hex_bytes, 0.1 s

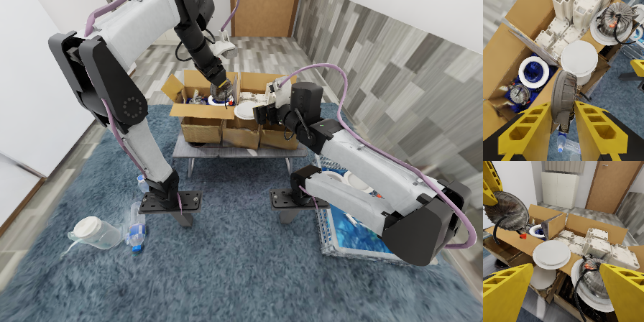R 108 327 507, -33 25 91, 92 -12 37, 94. L -77 272 561, 32 88 34, 58 9 -81, 29. Camera 799, 1 79 61, 100 -2 0

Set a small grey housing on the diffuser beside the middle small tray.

8097C08068518BB7850017FD8058007FA8037FEFFF
